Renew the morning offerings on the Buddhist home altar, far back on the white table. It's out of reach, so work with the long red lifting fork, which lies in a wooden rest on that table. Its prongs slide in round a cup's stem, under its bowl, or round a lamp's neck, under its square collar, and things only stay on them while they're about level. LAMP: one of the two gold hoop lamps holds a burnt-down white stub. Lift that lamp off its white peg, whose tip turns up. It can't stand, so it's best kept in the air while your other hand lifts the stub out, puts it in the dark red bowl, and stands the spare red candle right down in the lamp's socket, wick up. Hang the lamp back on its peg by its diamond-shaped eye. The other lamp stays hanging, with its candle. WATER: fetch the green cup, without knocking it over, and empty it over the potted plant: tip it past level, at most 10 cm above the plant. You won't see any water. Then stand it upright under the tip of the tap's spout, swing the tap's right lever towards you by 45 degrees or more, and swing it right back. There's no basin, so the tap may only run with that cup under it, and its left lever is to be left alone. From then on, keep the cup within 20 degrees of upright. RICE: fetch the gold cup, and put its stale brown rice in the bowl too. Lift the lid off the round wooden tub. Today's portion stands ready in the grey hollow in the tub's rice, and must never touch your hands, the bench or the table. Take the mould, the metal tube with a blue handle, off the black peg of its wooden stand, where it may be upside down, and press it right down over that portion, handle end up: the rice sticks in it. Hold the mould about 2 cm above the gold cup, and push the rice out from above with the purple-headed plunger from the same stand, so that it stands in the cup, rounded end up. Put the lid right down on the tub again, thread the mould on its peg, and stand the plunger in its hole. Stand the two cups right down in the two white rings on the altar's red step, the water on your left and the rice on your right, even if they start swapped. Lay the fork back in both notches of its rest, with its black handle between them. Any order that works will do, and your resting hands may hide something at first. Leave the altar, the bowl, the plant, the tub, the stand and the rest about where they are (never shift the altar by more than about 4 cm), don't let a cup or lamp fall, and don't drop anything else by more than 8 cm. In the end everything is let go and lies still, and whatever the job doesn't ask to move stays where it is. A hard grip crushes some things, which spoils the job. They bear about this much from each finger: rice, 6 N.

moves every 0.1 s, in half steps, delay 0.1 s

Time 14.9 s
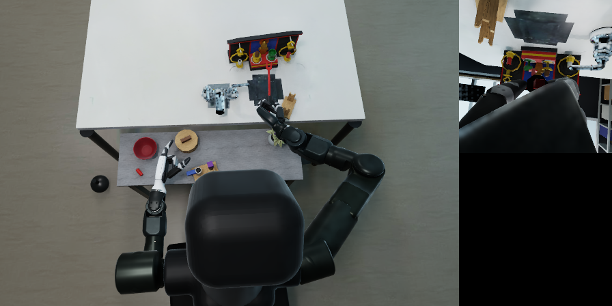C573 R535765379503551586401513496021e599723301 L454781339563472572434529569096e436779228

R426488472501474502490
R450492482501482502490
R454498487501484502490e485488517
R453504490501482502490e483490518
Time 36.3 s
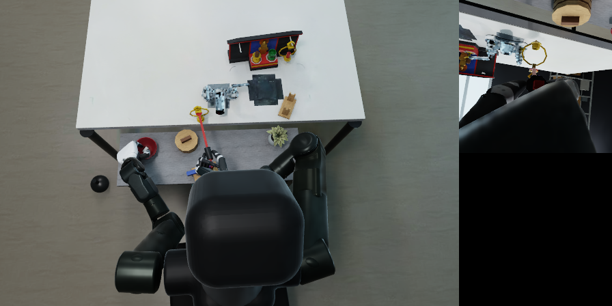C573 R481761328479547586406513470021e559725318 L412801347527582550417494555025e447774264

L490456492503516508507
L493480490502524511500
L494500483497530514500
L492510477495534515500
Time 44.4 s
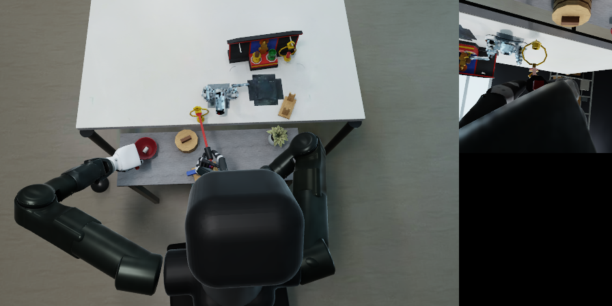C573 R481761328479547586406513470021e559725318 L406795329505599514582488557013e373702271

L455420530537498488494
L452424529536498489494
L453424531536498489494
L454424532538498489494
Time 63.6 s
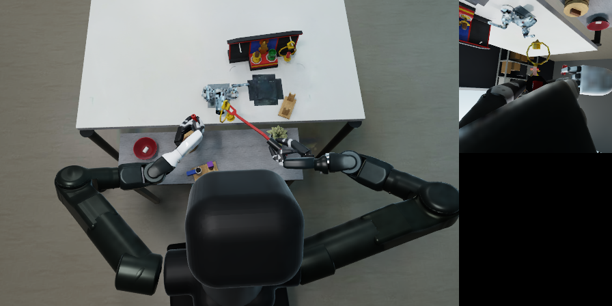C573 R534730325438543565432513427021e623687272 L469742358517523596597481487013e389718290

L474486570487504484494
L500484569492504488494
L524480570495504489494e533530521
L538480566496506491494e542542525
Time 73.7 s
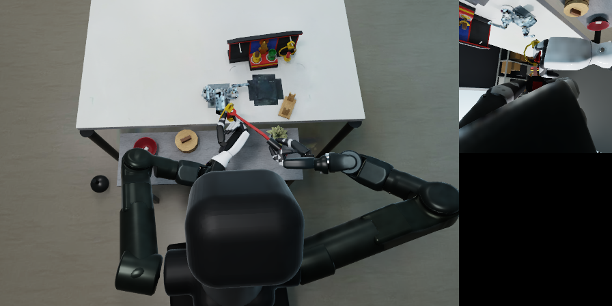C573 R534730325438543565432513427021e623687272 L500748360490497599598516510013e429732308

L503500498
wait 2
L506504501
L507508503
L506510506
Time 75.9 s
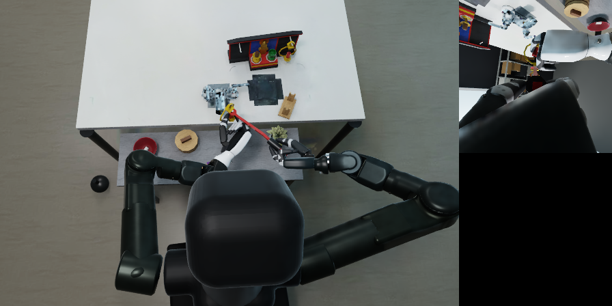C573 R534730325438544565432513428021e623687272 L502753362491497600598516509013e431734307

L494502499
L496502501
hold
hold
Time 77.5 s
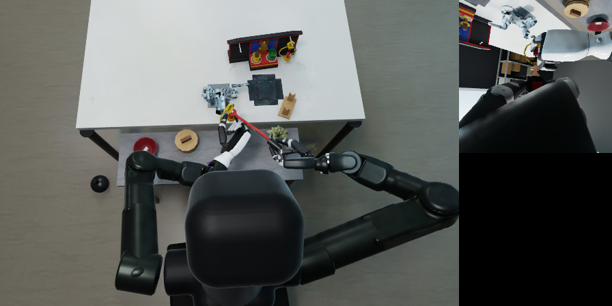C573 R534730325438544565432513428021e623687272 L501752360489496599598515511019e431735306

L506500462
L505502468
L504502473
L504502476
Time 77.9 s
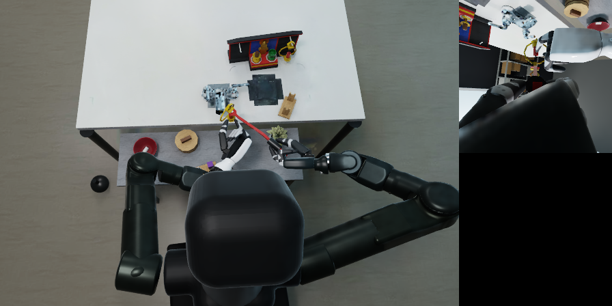C573 R534730325438544565432513428021e623687272 L502752354489496599598515511019e432737306

L504502481
L502502482
L502500482
L502500482
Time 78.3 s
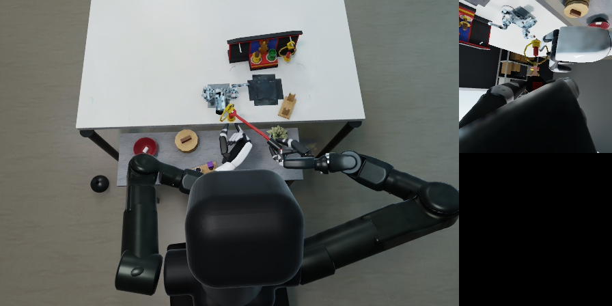C573 R534730325438544565432513428021e623687272 L502752351489496599598515511019e432738305

L503502483
L502502489
L501502494
hold
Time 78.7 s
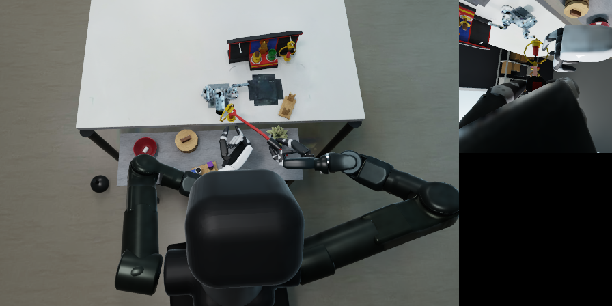C573 R534730325438544565432513428021e623687272 L502752349489497599598515511019e432739305

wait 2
R497498514500502500490 L476500485
R493494529500506500490 L453498471
R490494543500508500490 L432502473497498499515
R488494548500508500490 L421508482496496501515
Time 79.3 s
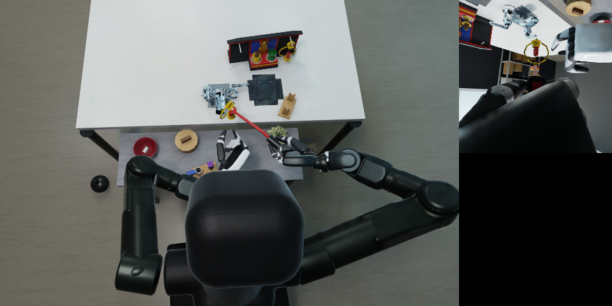C573 R533729329440544567430512429021e623687274 L497752345491498600599514510024e427739303

R490494543500506500490 L429508487494496499509
R488496544500508500490e490522525 L426510493490494499500
R487496549500510500490e488524529 L424510497487492499500
R489510545496510501490 L423510503487492499500e430492467
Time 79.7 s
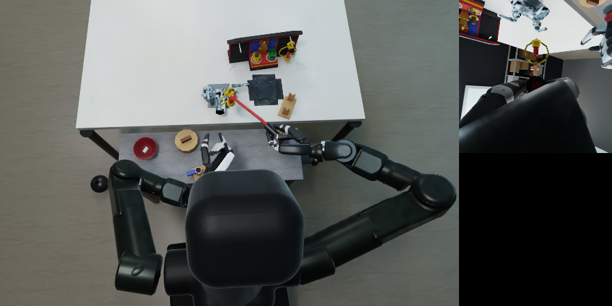C573 R531725338443541571426513434021e620689279 L483753343487503599598515512030e415738299

R489520545494510499490 L423510503487492499500e430492462
R485508550497510499490 L417510501486490497500
R484506549497510499490 L420508502486490497500
R482504550498512501490 L422510505483488497500
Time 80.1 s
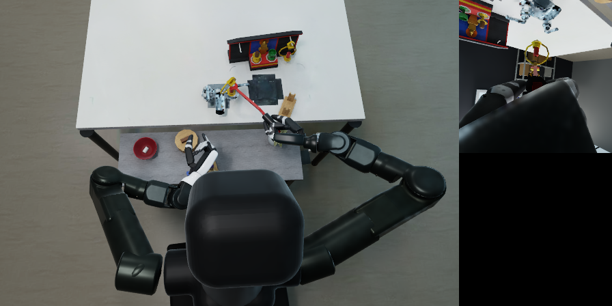C573 R530728347449544574421511439021e618692285 L469755343482512598597515516030e403734293

R481508551498514501490 L423512507480486494500
R482512545500512500490 L431508507484486494500
R478520550498514501490 L434508509481484493500
R478530557498518501490 L437516510475482490500
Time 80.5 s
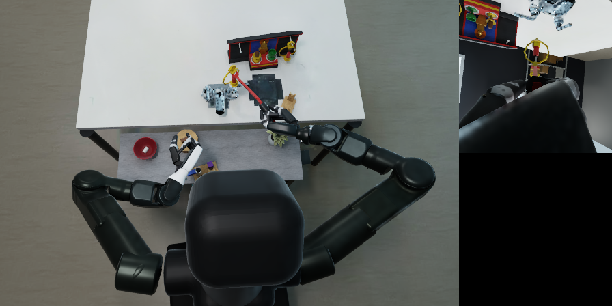C573 R527730357456543579415510448021e613695291 L455759344473527592596515524030e394729289

R473540561496522501490e461546547 L462512515476482489500
R468546557496522501490e457550547 L487510520478482488500
R467562548494522502490 L523504524481484489500
R467570541494522502490 L547502524485486491500
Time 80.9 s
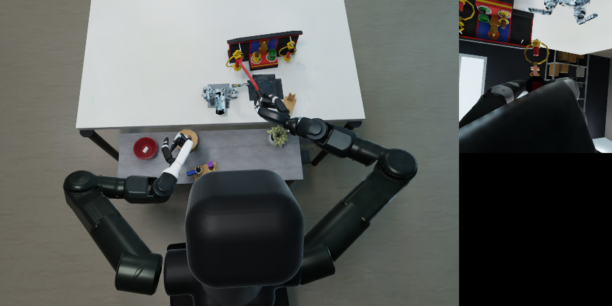C573 R524735370470542586407509463021e606702299 L449765345463546581593515534030e394727290

R468576531494522502490 L544496517496494493500
R467582519493522500490 L527490511
R474560505494512499490 L508494505e506482513
R475560495496510501490 L498494504e502478513
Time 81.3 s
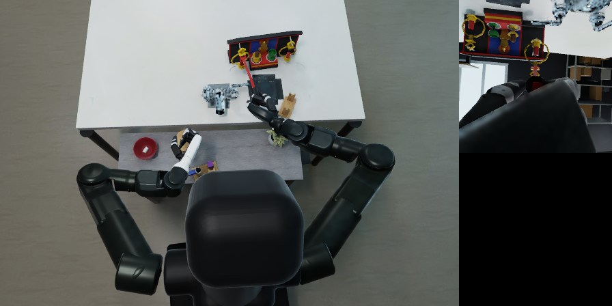C573 R520747375482544588403507477021e599711304 L456765347463550578593512536030e400728295

R481562496498514501490 L499492506
R484552494497510499490 L499494506
R481550486496506501490
R487542492498508501490
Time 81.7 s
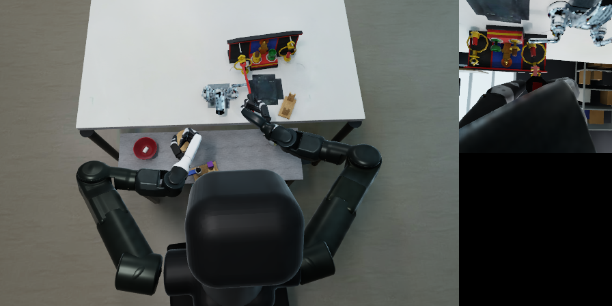C573 R518755375490545589401507485021e595718306 L456764347463549579593512536030e400726296

R490536492498506501490
R490530499
R492520510498502501490
R494512513 Le501488504
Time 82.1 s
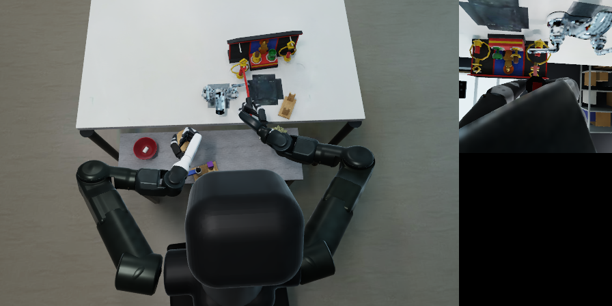C573 R518760376493545589401506489021e593722306 L456764348463549579593512536030e400726296

R492504513 Le501488504
R492500513
R495496515
R494494516
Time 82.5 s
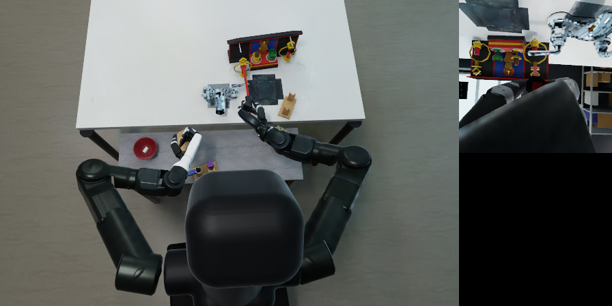C573 R517761378493545589401506489021e591723307 L456764348463549579593512536030e400725297

R494494513
R495496508
R495496503
R497496502
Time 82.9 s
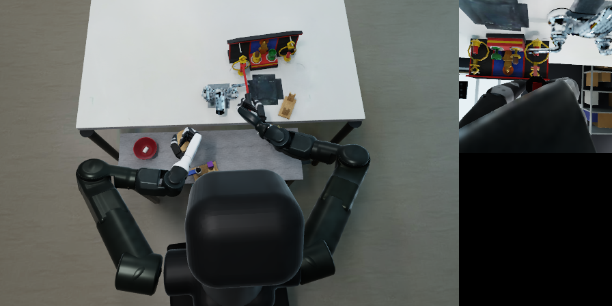C573 R517760379493545589401506489021e590723308 L456764348463549579593512536031e400725297

R497498502
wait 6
R502502506500498500490
R503504512502496499490
R504504517
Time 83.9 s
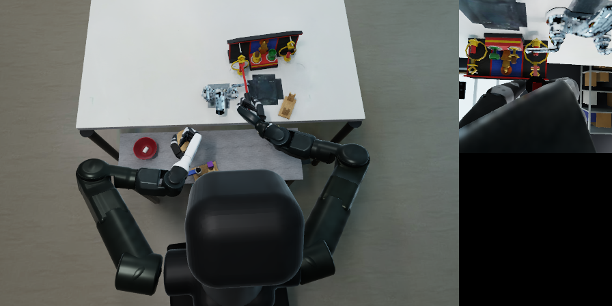C573 R516761381491545589401505488021e590722308 L456764348463549579593512536031e400725297

R502502518
R498500518
R496498519
R495498522
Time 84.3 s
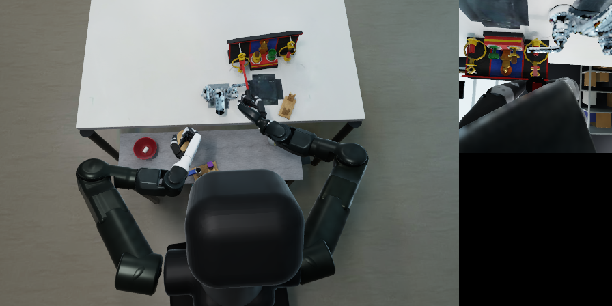C573 R517761384492545589401506487021e588722309 L456764348463549579593512536031e400725297

R494498520
R495500518
R494500516
R494500513
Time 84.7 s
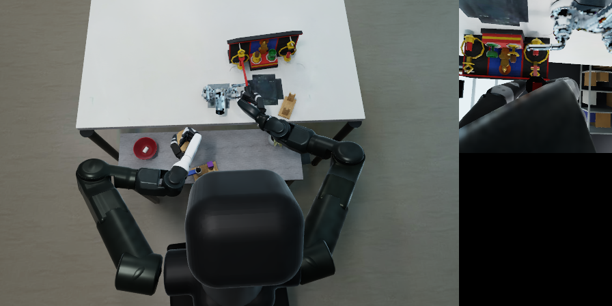C573 R516761388491545589401507487021e586723310 L456764348463549579593512536031e400725297

R494500513
R495500515
R496500512
R497498507
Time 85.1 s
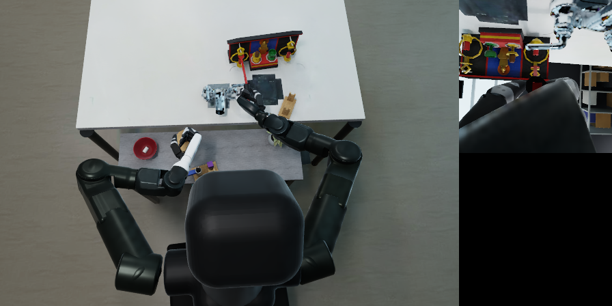C573 R516762390492545589401507487021e585723311 L456764348463549579593512536031e400725297

hold
hold
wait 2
R502510499
R502518499
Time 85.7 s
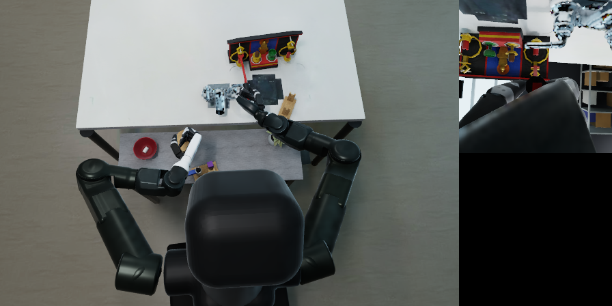C573 R515761391491544589401506487021e584723311 L456764348463549579593512536031e400725297

R502520496
R501522494
R501522497
R501518497
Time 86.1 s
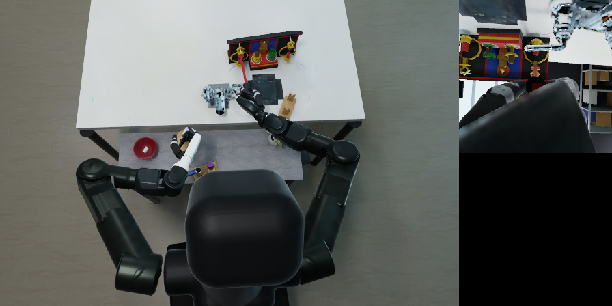C573 R515763391491544589401505487021e584724311 L456764348463549579593512536031e400725297

R503514493
R507512488499502498490
R507512486
R505514482
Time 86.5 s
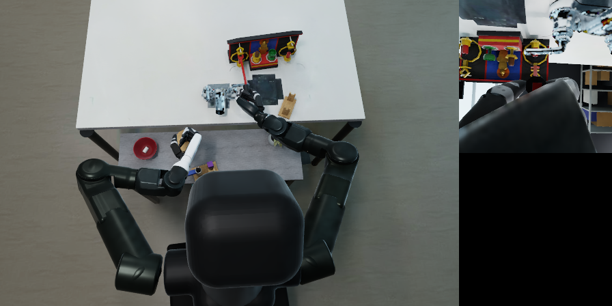C573 R515764390491544589401505488021e584725311 L456764348463549579593512536031e400725297

R507512488
R508510495
R508508497
R505508497
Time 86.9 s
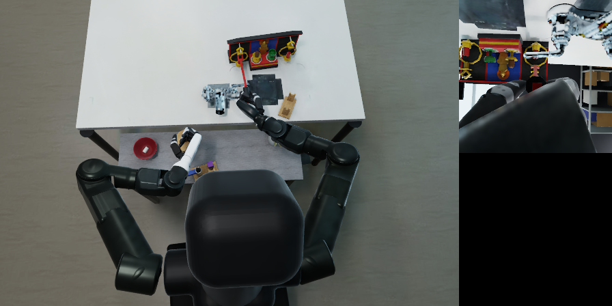C573 R515765389491544589401505488021e584726310 L456764348463549579593512536031e400725297

R505506497
R506506498
R503504498
R502504499
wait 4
R501502494
R501504487
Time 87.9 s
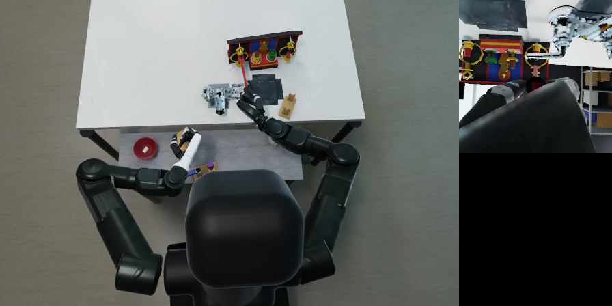C573 R516766388492544589401506488021e585726310 L456764348463549579593512536031e400725297

R502506482
R505508482
R507508481
R506506480
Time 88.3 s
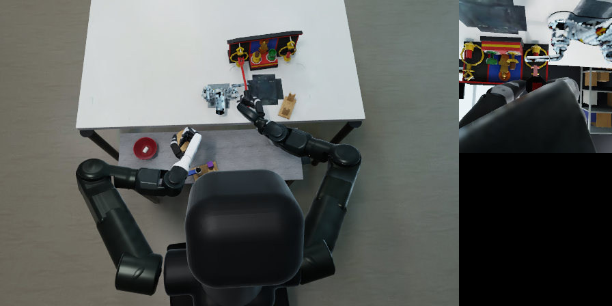C573 R516767385492544589401506488021e586726309 L456764348463549579593512536031e400725297

R505504475
R505502475
R506502477
R505502482
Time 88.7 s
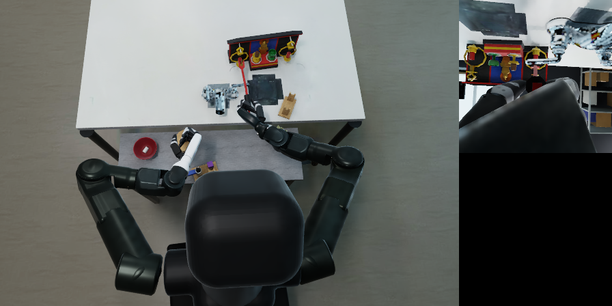C573 R516767381492544589401505488021e588727307 L456764348463549579593512536031e400725297

R506502484
R503502483
R503500483
R503500483
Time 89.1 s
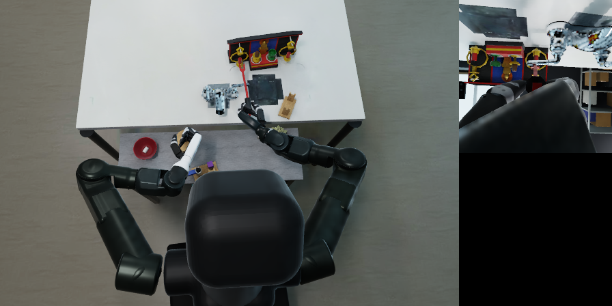C573 R517767378492544589401506488021e590727306 L456764348463549579593512536031e400725297

R503500491
R502502496
hold
hold
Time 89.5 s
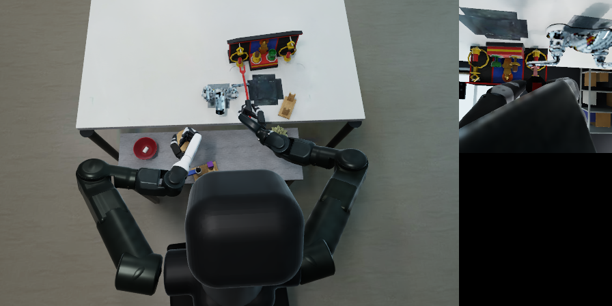C573 R517767376492544589401506488021e592726305 L456764348463549579593512536031e400725297

hold
R524488501
R547478503499502503490
R573482505501506502490
R585490509503508501490
R583502506502506499490
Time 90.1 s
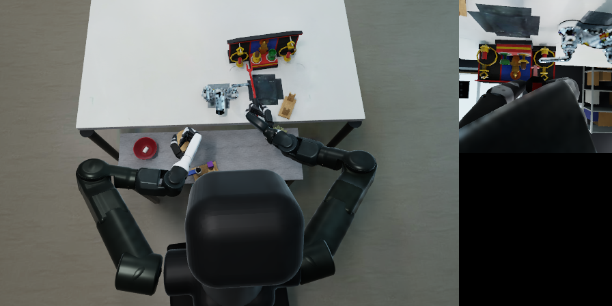C573 R527765377493544590401505490021e597724302 L456764348463549579593512536031e400725297

R582516504
R582526504500506500490
R576530503499508498490
R560534504e518524469
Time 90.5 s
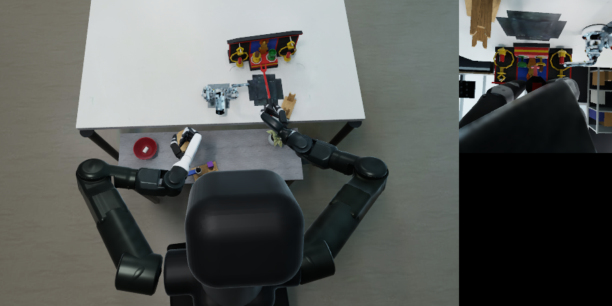C573 R541768377496544590400506493021e603724297 L456764348463549579593512536031e400725297

R544536505e509534473
R531538499
R514530507
R500510522
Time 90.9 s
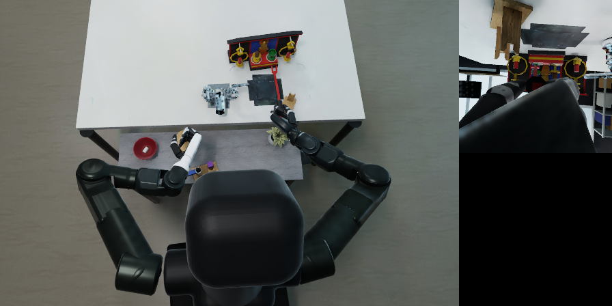C573 R548774378498545589400508494021e604727294 L456764348463549579593512536031e400725297

R494498530
R491494527e484518505
R490492518e490520499
R495504510
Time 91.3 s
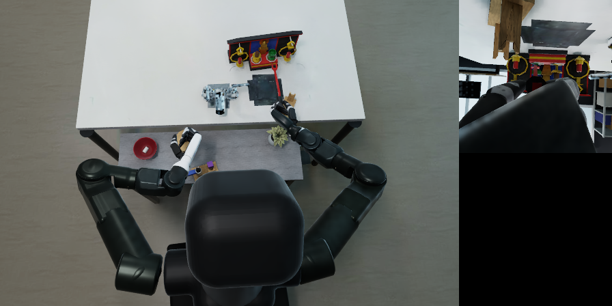C573 R548771385498542591400506495021e602729295 L456764348463549579593512536031e400725297

R494516506
R494506513
R494502516
R495498515
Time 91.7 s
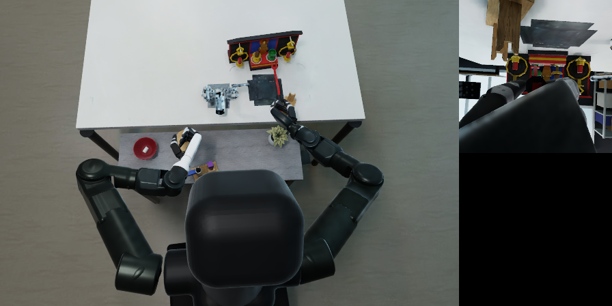C573 R548774385498544590400507494021e601731295 L456764348463549579593512536031e400725297

R493494512
R492494505e494510499
R493496504e498510497
R496504498
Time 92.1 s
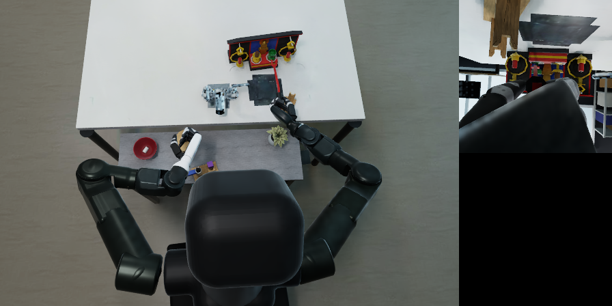C573 R547772388498542591400506495021e600731296 L456764348463549579593512536031e400725297

R497510495
R496504498
hold
hold
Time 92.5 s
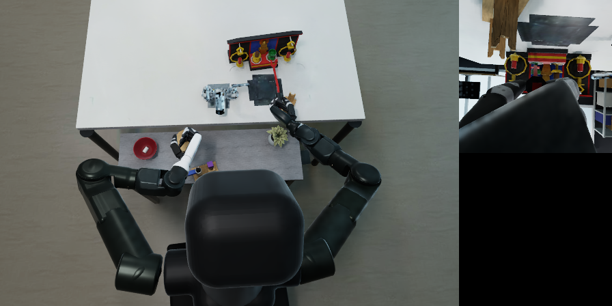C573 R547773387497543590400506494021e600732296 L456764348463549579593512536031e400725297

hold
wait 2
R502502506
R500502512498500501490
R499502517
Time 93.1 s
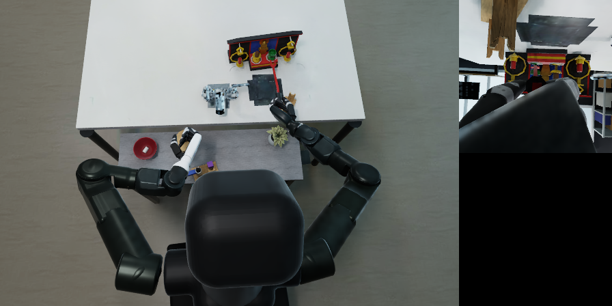C573 R547774388497544590400506494021e599732296 L456764348463549579593512536031e400725297

R497500517
R495496518
R495496518
R497494514e489512502
